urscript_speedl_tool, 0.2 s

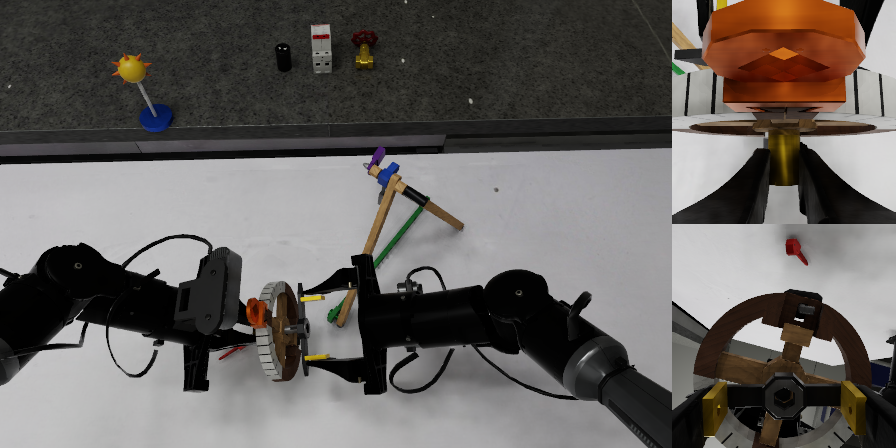R -23 541 153, -87 50 6, 9 26 -96, 74. L -99 555 153, 71 70 2, 2 1 -100, 16. Camera 710, 0 88 48, 100 0 0

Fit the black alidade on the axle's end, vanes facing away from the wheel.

speedl(in_tool([0.000, 0.000, 0.000, 0.00, 0.00, 0.00]), a=5) # right
rq_move(171) # right
speedl(in_tool([0.000, 0.000, 0.000, 0.00, 0.00, 0.00]), a=5) # left
rq_move(255) # left
